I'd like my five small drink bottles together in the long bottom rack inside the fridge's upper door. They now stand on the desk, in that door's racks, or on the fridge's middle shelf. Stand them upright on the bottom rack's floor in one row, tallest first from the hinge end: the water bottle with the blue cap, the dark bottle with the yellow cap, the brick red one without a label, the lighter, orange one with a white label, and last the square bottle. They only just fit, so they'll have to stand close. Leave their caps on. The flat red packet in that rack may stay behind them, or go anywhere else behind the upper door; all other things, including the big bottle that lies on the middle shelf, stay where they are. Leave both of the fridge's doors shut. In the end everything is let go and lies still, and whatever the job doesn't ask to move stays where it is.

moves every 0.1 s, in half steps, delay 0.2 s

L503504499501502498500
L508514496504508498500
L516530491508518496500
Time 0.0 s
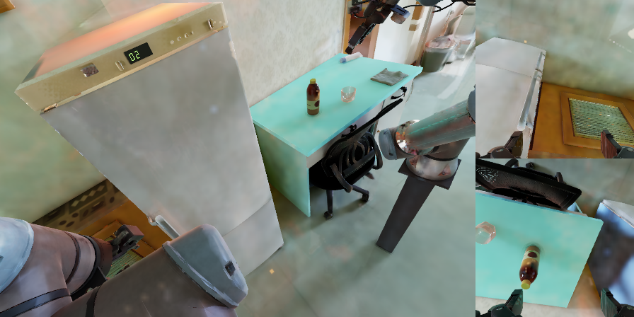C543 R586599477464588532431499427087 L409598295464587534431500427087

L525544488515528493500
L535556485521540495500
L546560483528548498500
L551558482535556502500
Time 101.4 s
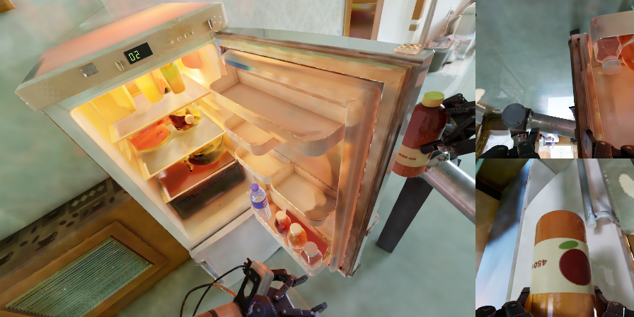C543 R575603346416551519478500402070 L506637285579550536458500591053

R568586404
R546558440
R527534465
R514518483
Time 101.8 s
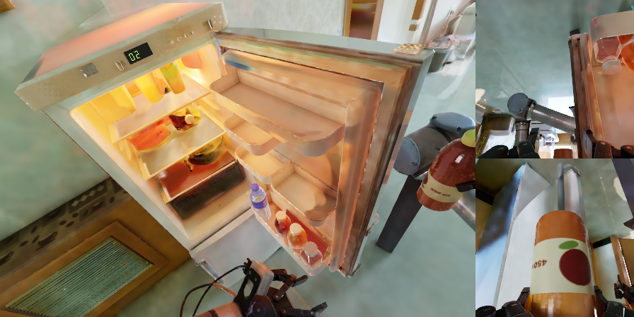C543 R585615330415550517481500402070 L506637285579550536458500591053

R508508491
R505504496
hold
hold
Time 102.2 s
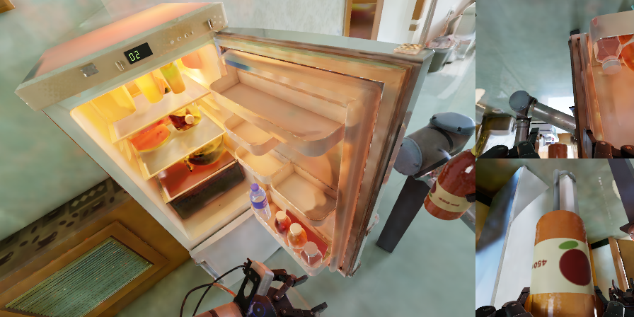C543 R587618327415550516481500402070 L506637285579550536458500591053

hold
R498500499
R496504492
R492510480499500497490
R484516467501502496490
R476526450500502493490
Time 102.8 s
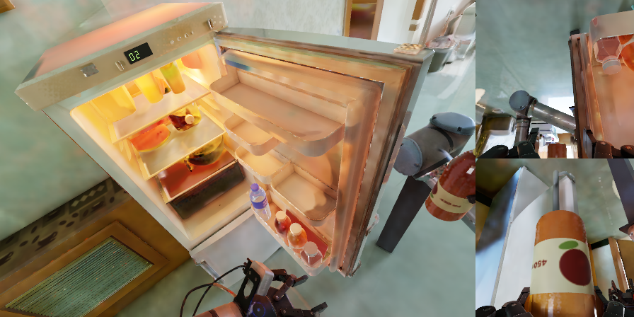C543 R588619326415550516481500402070 L506637285579550536458500591053

R466534436500502493490
R454544422498502492490
R440552410498502492490
R426562403498502492490
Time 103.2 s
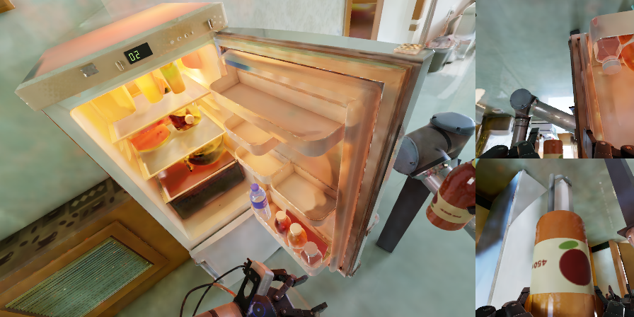C543 R586622320416552517480501402070 L506637285579550536458500591053

R409570396497502493490
R391578394497504493490
R374586394498504496490
R356594399
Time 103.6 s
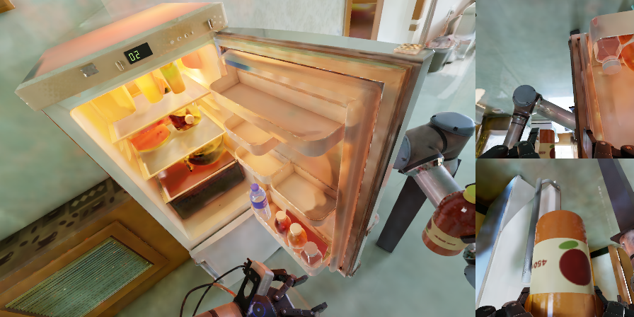C543 R578629309418555518479501402070 L506637285579550536458500591053

R342600406497506501490
R328606416498506503490
R317610428498506503490
R311610443498508506490
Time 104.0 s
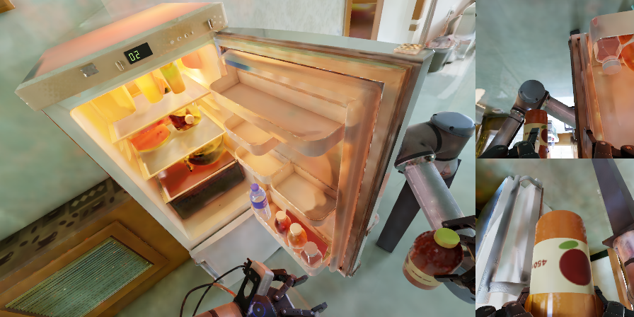C543 R562641296420556519478501403070 L506637285579550536458500591053

R308610458500508507490
R310606474502508508490
R318600486502508508490
R330592500502508508490
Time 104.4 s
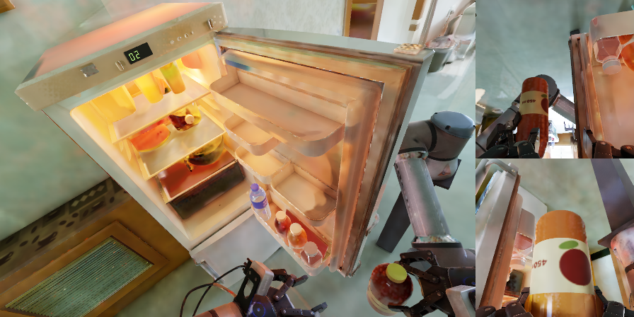C543 R537656287419555522474500403070 L506637285579550536458500591053

R347582507502508508490
R369570514502508508490
R393554514503506507490
R423538513501504506490
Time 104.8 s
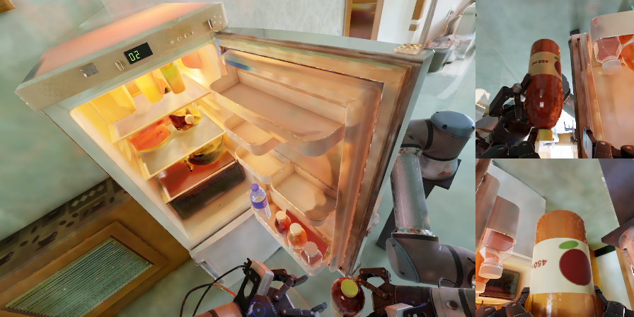C543 R520667287418552524471500404070 L506637285579550536458500591053

R450522509
R471508507
R484500506
R491496503
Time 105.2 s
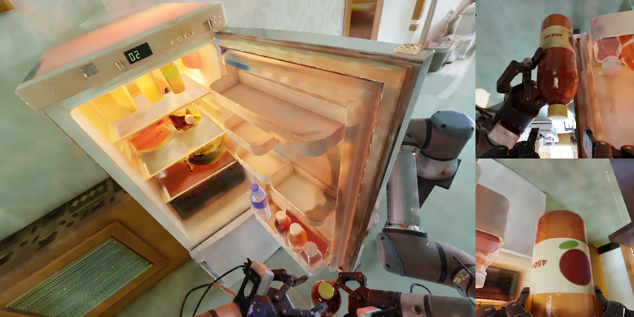C543 R509673288418550526470500405070 L506637285579550536458500591053

R493494503
R496494502
R497494501
R499494502
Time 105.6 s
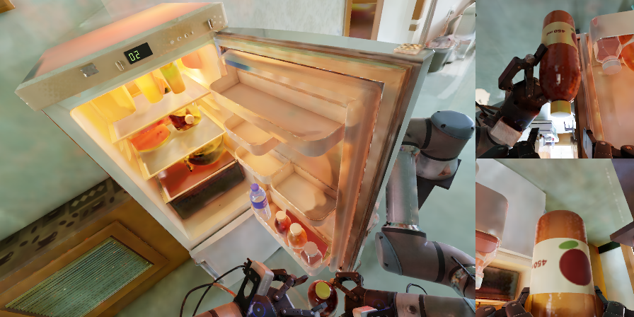C543 R508674288418550527469500405070 L506637285579550536458500591053

R500496500
hold
hold
hold
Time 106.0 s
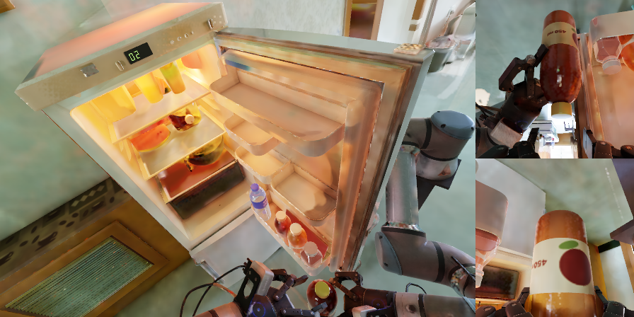C543 R508673289417550527469500405070 L506637285579550536458500591053

hold
R495494497
R492486494
R486482493
R484480491
R484480491
R486482493
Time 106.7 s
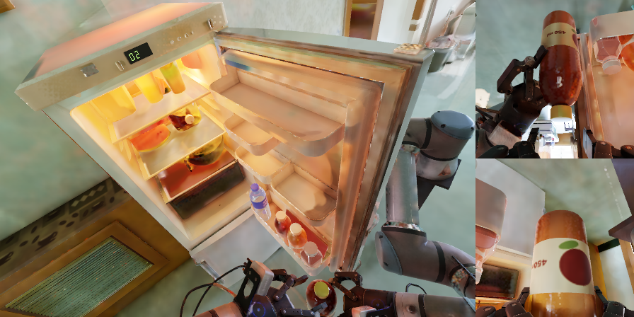C543 R507671288417550526469500405070 L506637285579550536458500591053

R486484493
R487484494
R487486494
R489488495
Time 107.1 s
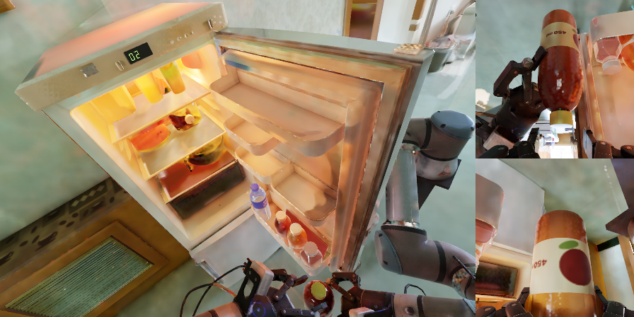C543 R505669287417550526469500405070 L506637285579550536458500591053

R490488493
R492490494
R492490494
R493492495
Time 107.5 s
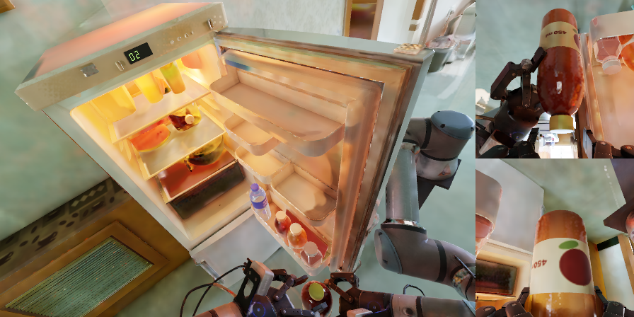C543 R504667286417550526469500405070 L506637285579550536458500591053

R493494495
R495494497
R495494497
R494494498
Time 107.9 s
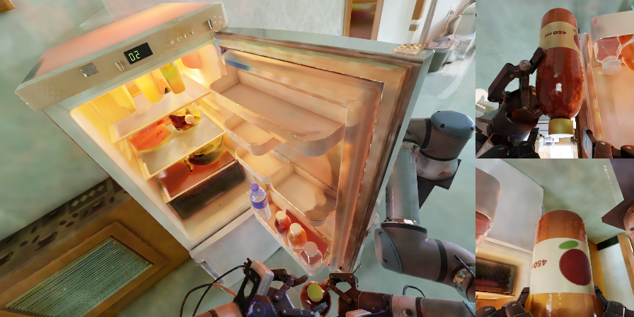C543 R503666286417550526469500405070 L506637285579550536458500591053

R494496498
R494496498
R497498498
R497498498
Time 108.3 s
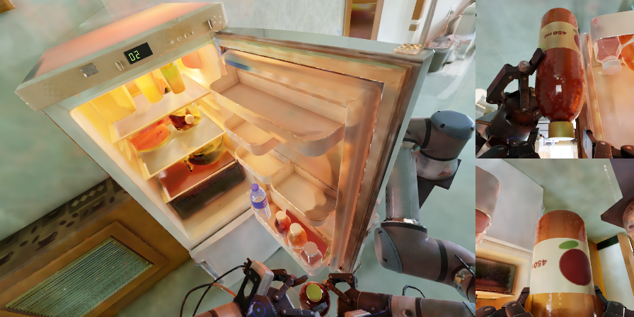C543 R502665286417550526469500405070 L506637285579550536458500591053

R497496498
R495496497
R495496497
R495496497
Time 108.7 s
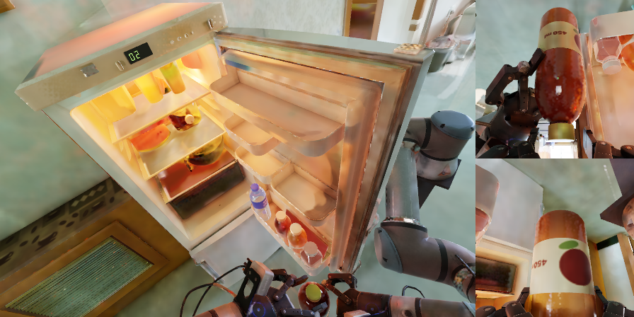C543 R502664285417550526469500405070 L506637285579550536458500591053

R497498498
L500500500500500500460
L500500500500500500460
L500500500500500500460
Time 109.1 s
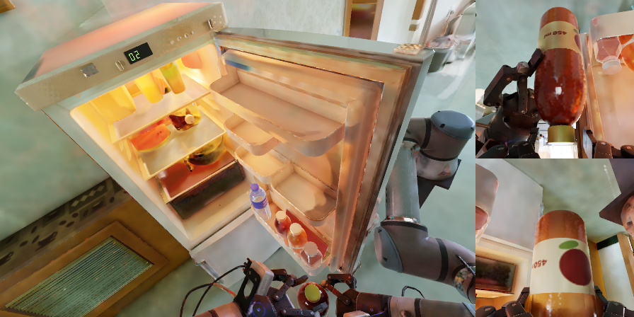C543 R502664285417550526469500405070 L506637285579550536458500591053

hold
L500500500500500500461
L500500500500500500470
L500500500500500500470
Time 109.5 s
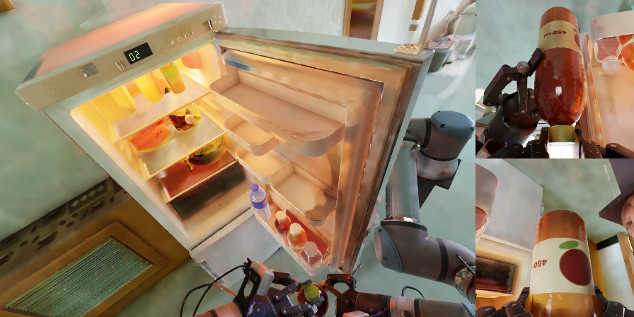C543 R501664285417550527469500405070 L506637285579550536458500591030

L500500500500500500470
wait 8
R500500500500500500518
R500500500500500500518
R500500500500500500518
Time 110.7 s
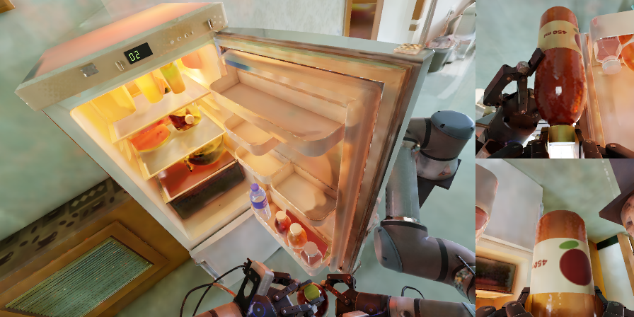C543 R501664285417550527469500405070 L506637285579550536458500591030

R500500500500500500518
R500500500500500500517
hold
hold
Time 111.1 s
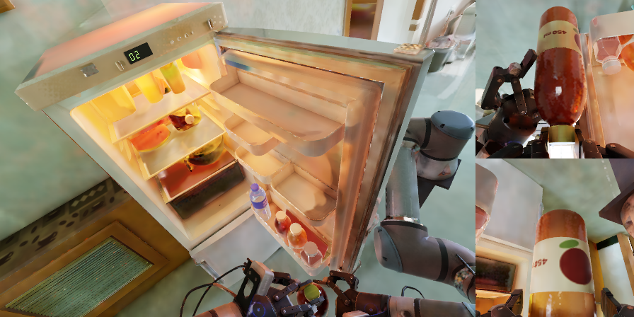C543 R501664285417550526469500405088 L506637285578550536458500591030

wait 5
R523474491
R547448484
R572422477
R587402472
R571418478
R550442483
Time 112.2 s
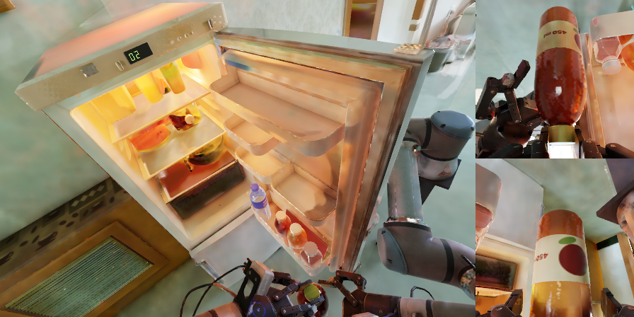C543 R506659284418550527469500405088 L506637285578550536458500591030

R528464490
R515480496
R507488497
R504492498
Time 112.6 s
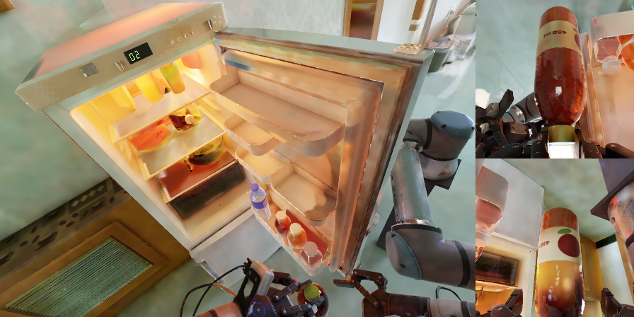C543 R512652281418550527469500405088 L506637285579550536458500591030

R503494499
hold
hold
hold
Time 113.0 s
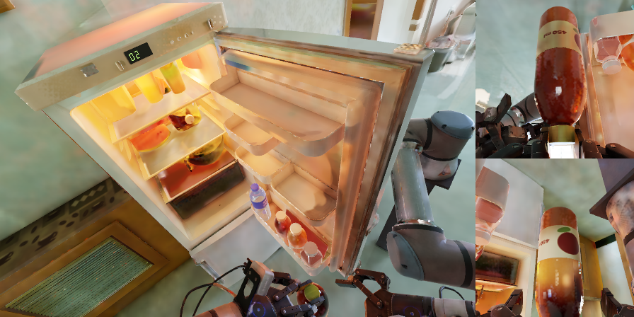C543 R513651281418550527469500405088 L506637285579550536458500591030

hold
R503500499
R517494500
R538484497499498497500
R566474496
R592466497499494494500
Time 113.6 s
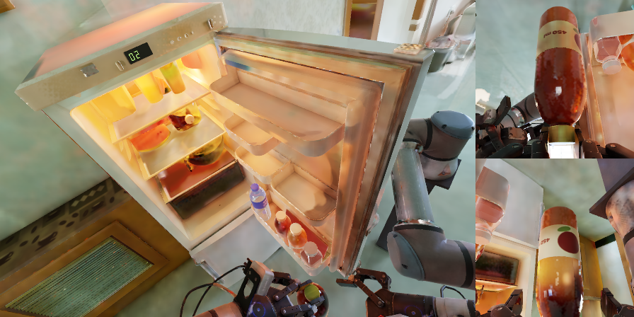C543 R514650281417550526469500405088 L506637285579550536458500591030

R618458501500494493500
R640448509500492493500
R657442518500492493500
R672436533500492493500
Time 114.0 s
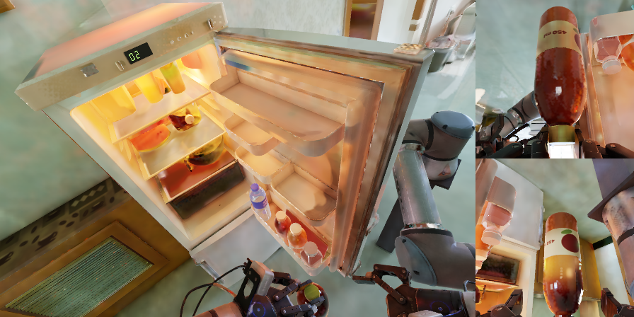C543 R524645281418551524471499404088 L506637285579550536458500591030

R679434547500492493500
R682432564499492494500
R679432579501492496500
R671434593502494497500
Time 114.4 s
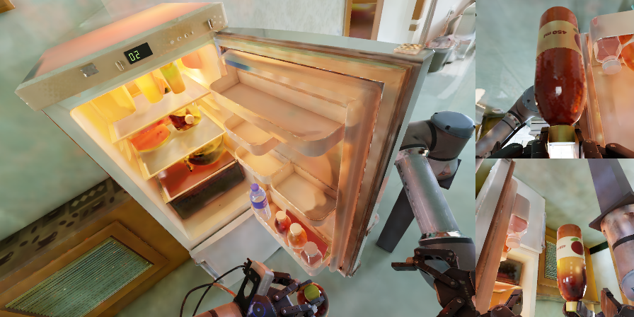C543 R547635285419554521475500403088 L506637285579550536458500591030

R661438605503494499500
R647444615
R629450623503496502500
R611456625502496504500
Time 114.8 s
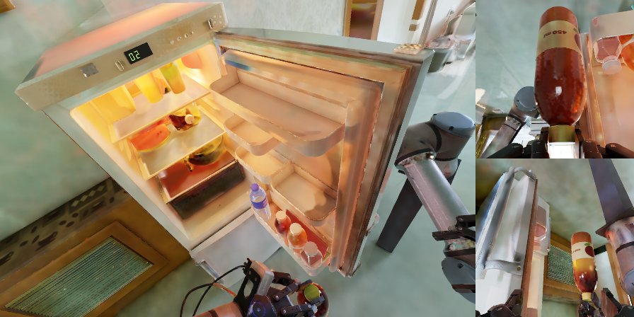C543 R568627296419555519478500403088 L506637285579550536458500591030

R595462623503496507500
R577470618503496507500
R561476610503496507500
R547482598502498508500
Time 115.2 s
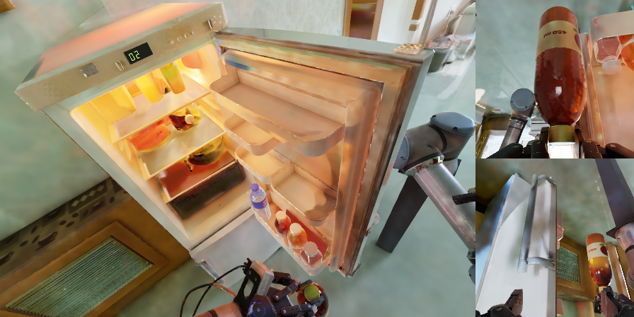C543 R581621311417554517480500402088 L506637285579550536458500591030

R535486583502498508500
R525490566501498506500
R517494546
R511496530
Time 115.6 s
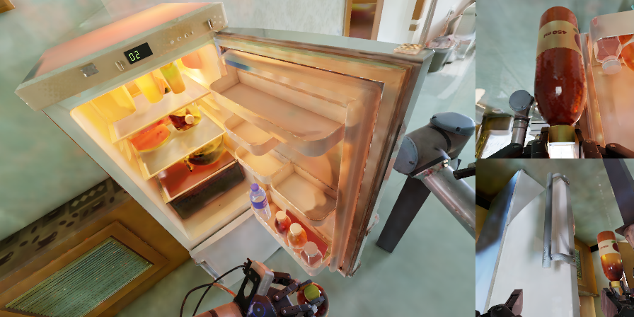C543 R586619323416551516481500402088 L506637285579550536458500591030

R506500516
R504500508
R502502504
hold
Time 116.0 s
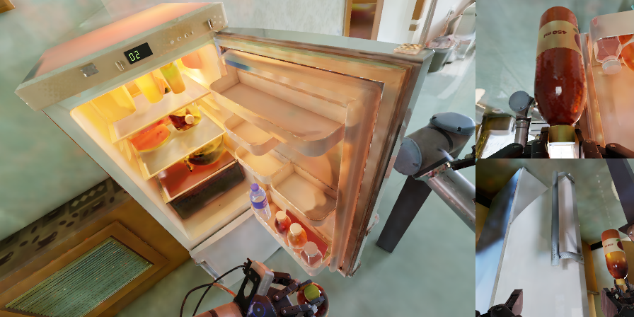C543 R588618326415551516481500402088 L506637285579550536458500591030

hold
L498498506
L493490517500496500490
L487480537
